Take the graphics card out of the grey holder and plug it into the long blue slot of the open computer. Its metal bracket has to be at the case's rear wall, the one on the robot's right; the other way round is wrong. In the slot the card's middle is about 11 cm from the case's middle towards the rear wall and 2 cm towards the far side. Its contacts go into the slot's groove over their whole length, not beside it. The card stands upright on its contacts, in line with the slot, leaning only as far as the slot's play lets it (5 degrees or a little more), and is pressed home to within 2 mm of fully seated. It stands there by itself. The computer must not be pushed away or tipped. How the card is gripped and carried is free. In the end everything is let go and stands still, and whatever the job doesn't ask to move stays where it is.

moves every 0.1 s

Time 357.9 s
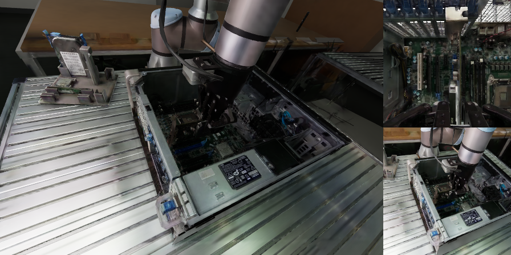C548 R520575314493600497459499591015

R496520498
R495519498
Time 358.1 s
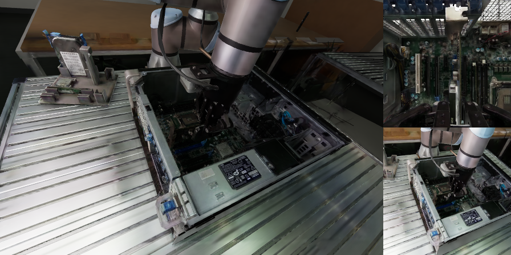C548 R519579314493600497459499591015

R493515497
R492512497
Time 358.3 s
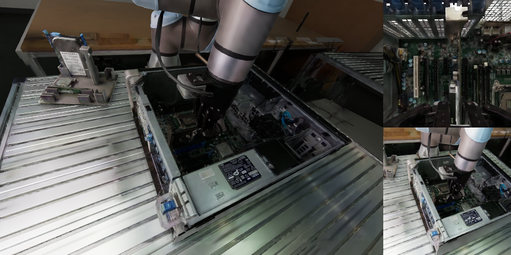C548 R518581313493600497459499591015

R493509497
R494509497
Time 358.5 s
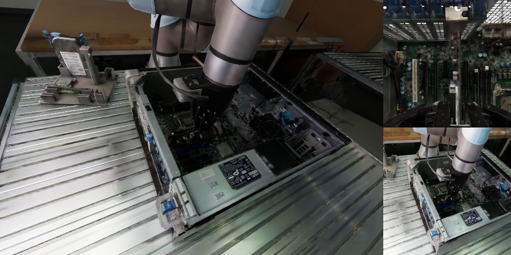C548 R516583312493600497459499591015

R497507498
R498506499
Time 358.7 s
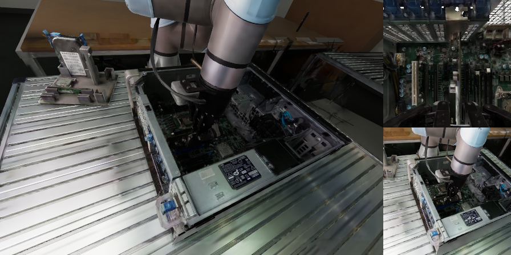C548 R516584312493600498459499591015

R500504500
R500502500
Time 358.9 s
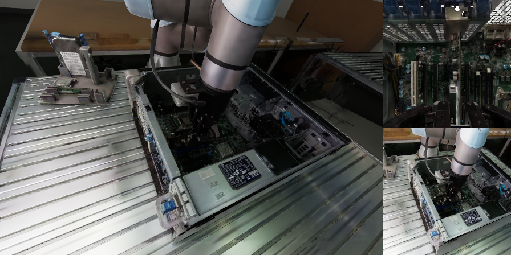C548 R516585312493600498459499591015

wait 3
R500501500
hold
R499502500
R500502500
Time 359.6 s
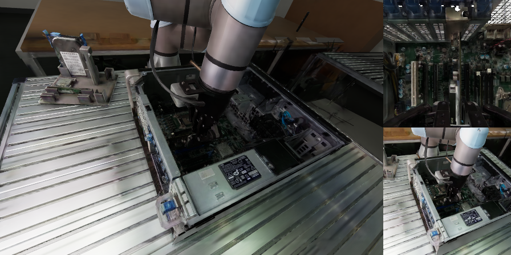C548 R516585312493600498459499591015

R500503500
R500502500
